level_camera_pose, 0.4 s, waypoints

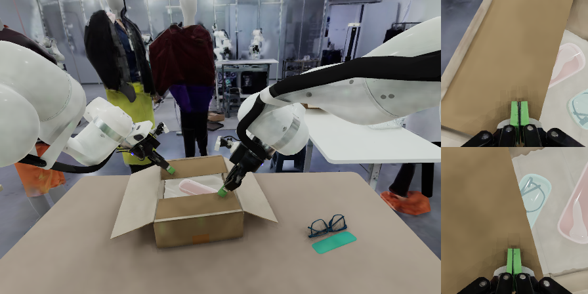R -6 450 623, -61 79 -8, 9 17 98, 0. L -197 453 773, 59 79 19, 50 -17 -85, 0. Camera 558, -1 43 90, 100 3 0
R499612406439579492509517598000 L451613443559579519550483415000

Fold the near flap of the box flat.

R501611407436576492503513599000 L448612443562576518543486411000
